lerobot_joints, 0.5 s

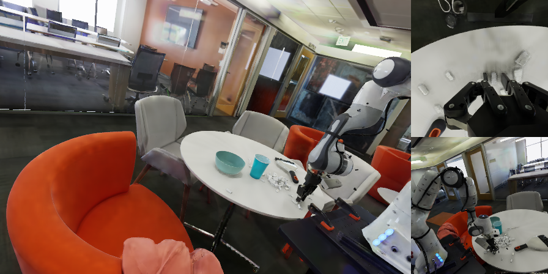R joints -24 43 2 -144 7 187 -31, 368 -155 13, -1 0 -100, 0 100 0, 34. Camera -75 892 558, 75 -56 -37, -48 -83 30
{"j1.pos": -23.9, "j2.pos": 43.0, "j3.pos": 2.0, "j4.pos": -143.6, "j5.pos": 7.1, "j6.pos": 187.1, "j7.pos": -30.7, "grip.pos": 39}

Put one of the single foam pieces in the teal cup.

{"j1.pos": -24.0, "j2.pos": 43.3, "j3.pos": 2.1, "j4.pos": -143.5, "j5.pos": 7.1, "j6.pos": 187.4, "j7.pos": -30.8, "grip.pos": 0}
